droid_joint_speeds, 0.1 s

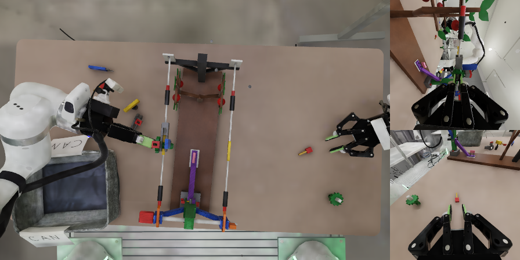R joints -15 18 -6 -119 38 88 -150, 426 -404 48, -34 78 -53, 92 40 0, 35. L joints 11 16 -13 -122 -75 79 51, 440 119 208, -35 -93 3, 0 4 100, 10. Camera 455 -8 852, 2 2 -100, -1 -100 -2

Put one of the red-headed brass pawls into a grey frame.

[0.01, -0.02, 0.03, -0.09, 0.01, 0.07, -0.01, 0.61, 0.00, 0.00, 0.00, 0.00, 0.00, 0.00, 0.00, 1.00]
